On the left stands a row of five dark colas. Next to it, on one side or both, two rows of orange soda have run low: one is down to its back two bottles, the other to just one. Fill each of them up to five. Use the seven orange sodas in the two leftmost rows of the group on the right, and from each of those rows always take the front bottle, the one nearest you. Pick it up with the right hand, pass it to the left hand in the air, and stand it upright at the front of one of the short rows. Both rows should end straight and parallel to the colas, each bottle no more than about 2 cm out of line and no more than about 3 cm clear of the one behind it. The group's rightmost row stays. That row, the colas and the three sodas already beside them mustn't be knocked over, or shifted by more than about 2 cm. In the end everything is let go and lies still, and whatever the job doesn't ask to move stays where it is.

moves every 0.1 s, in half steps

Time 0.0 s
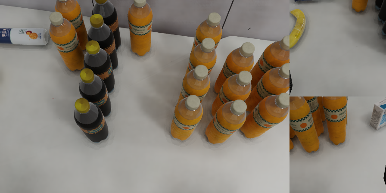C569 R564648251504553585600503493100 L411654270511559580599498488100

R496504511500498500483
R493508519502494500483
R484522549504486499491
R475534573506480499500
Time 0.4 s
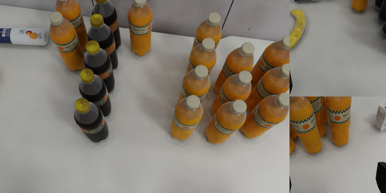C569 R563651255501552585600504496083 L411654270511559580599498488100

R465542599510476498500
R457546610514474498500
R457544612516476497500
R458540606517478495500
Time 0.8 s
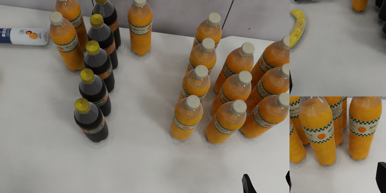C569 R556659272489549586599504511083 L411654270511559580599498488100

R462532595517484493500
R465528585517488493500
R473522569515492494500
R477520556513494494500
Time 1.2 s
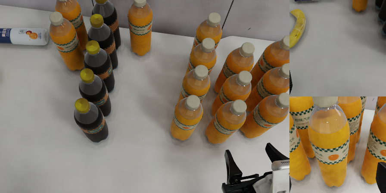C569 R550665285483543589598500518083 L411654270511559580599498488100

R486514539509498494500
R490510526507498495500
R498506512505500495500
R501506504
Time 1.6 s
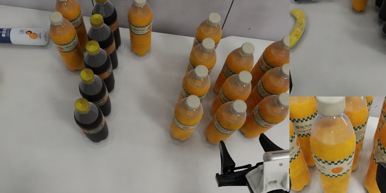C569 R549666289483540590598498519083 L411654270511559580599498488100

R500506500
R502506500
R502504500
R502504500
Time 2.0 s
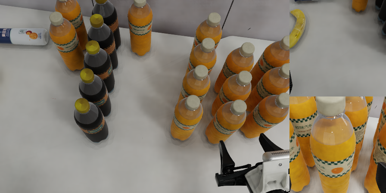C569 R549666289484540590598498519083 L411654270511559580599498488100

hold
hold
hold
hold
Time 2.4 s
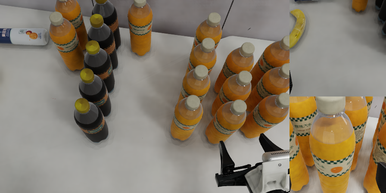C569 R549666289484540590598497519083 L411654270511559580599498488100

hold
R499504504 L506498501500504500460
R498508511 L511498502498508500460
R494516527502500502500 L521496505498514498465
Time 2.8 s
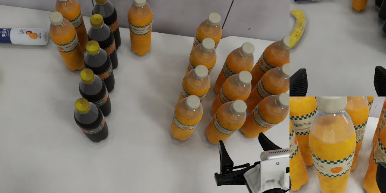C569 R548668290484541590598496520083 L411655270512559580599498487063

R492520540505500503500 L533492507495522497484
R491524556509500505500 L550486510495532497494
R488526567511500506500 L563480512495540495500
R488520567513500506500 L571478515493546495500
